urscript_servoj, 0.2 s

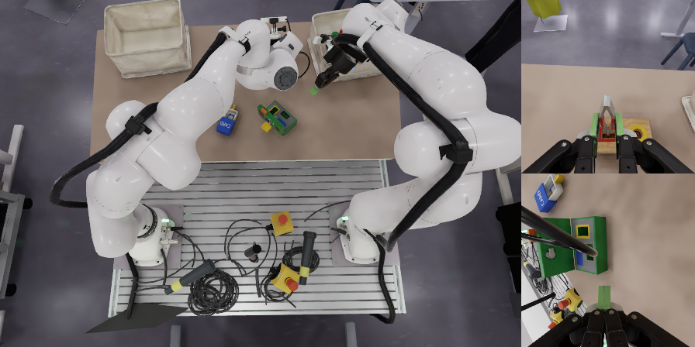R joints 3 -2 4 -127 38 104 -48, 431 -212 122, -31 56 -77, 53 -57 -63, 0. L joints -75 31 36 -99 56 149 -96, 632 -59 124, 81 9 -58, 11 -99 0, 17. Camera -141 -26 1069, 28 0 -96, -1 -100 -1
servoj([0.0437, -0.0287, 0.0779, -2.2226, 0.6605, 1.8203, -0.8337]) # right
rq_move(254) # right
servoj([-1.3069, 0.5364, 0.6323, -1.7297, 0.9690, 2.6011, -1.6675]) # left
rq_move(203) # left

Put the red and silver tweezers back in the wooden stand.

servoj([-1.2865, 0.5576, 0.6110, -1.6972, 0.9169, 2.5753, -1.6443]) # left
rq_move(255) # left
